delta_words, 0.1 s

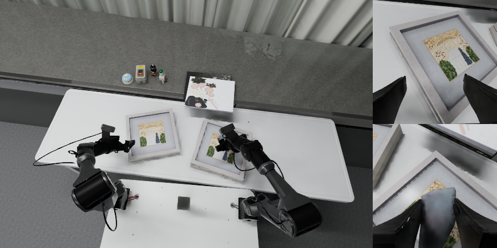R 196 851 370, -24 77 59, 91 -4 42, 39. L -272 892 374, 41 72 56, 90 -25 -35, 85. Camera 1001, 2 89 46, 100 -2 0

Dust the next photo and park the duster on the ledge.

R right 19 up 9 away 38 tipnear 1 cw 4 close 39 L tipaway 0 close 1
